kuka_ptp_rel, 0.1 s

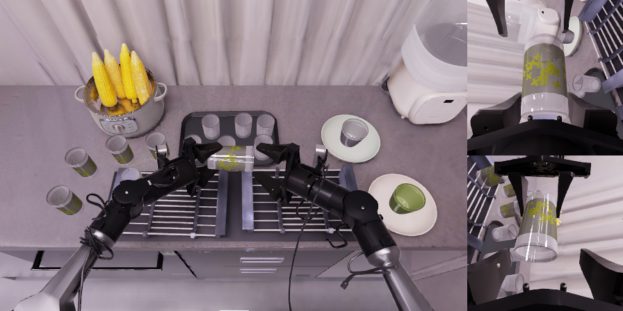R joints 14 74 -62 82 38 18, 335 -71 279, 59 78 -21, 34 0 94, 84. L joints -22 83 -68 -79 30 -16, 365 37 259, 59 -77 -25, -31 7 -95, 56. Camera 10 -11 859, 51 1 -86, -1 -100 -1

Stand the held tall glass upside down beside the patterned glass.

R: PTP_REL {A1 -1.07, A2 -0.29, A3 -0.44, A4 -0.99, A5 1.12, A6 1.07}
R: GRIP(85.6)
L: PTP_REL {A1 1.42, A2 -0.78, A3 0.28, A4 3.75, A5 0.65, A6 0.63}
L: GRIP(39.4)
